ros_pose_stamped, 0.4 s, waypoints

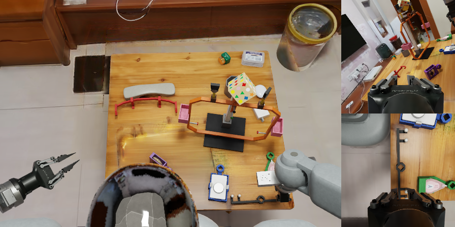R 236 -389 82, 3 -12 -99, 100 3 2, 23. L 307 261 243, 61 -73 -30, -76 -44 -47, 23. Camera -64 -32 1318, 44 0 -90, 0 -100 0
right_pose: {position: {x: 0.2360, y: -0.3886, z: 0.0818}, orientation: {x: 0.696, y: 0.716, z: -0.033, w: 0.050}}
right_gripper: {position: 0.0231}
left_pose: {position: {x: 0.3073, y: 0.2605, z: 0.2430}, orientation: {x: 0.619, y: -0.518, z: 0.581, w: 0.104}}
left_gripper: {position: 0.0234}

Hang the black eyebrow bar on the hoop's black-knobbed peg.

right_pose: {position: {x: 0.2305, y: -0.3872, z: 0.0729}, orientation: {x: 0.687, y: 0.722, z: -0.053, w: 0.061}}
right_gripper: {position: 0.0239}
left_gripper: {position: 0.0241}
